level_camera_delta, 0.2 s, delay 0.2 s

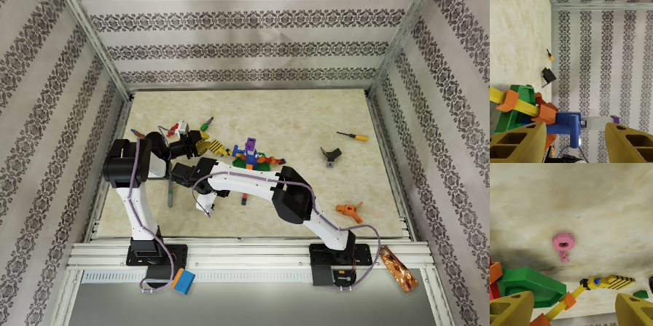R -117 866 408, 8 88 46, -94 -8 33, 58. L -162 827 555, 95 0 32, 0 -100 0, 43. Camera 966, -2 87 49, 100 2 0

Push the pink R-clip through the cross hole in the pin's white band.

R508516499501499490501 L500500500500500500501
